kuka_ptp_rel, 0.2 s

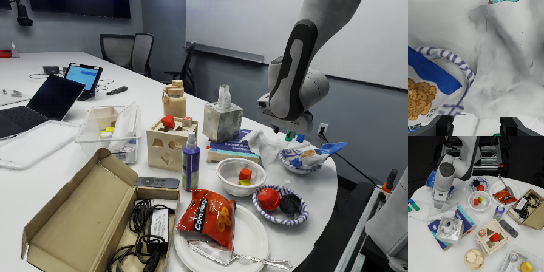R joints 36 26 -51 -150 -2 169 -52, 400 -184 118, -5 -35 -94, 100 -5 -3, 43. Camera 81 568 459, 62 -64 -44, -70 -71 6

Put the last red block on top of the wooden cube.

PTP_REL {A1 1.28, A2 -2.88, A3 0.89, A4 -1.90, A5 -2.39, A6 -0.47, A7 2.89}
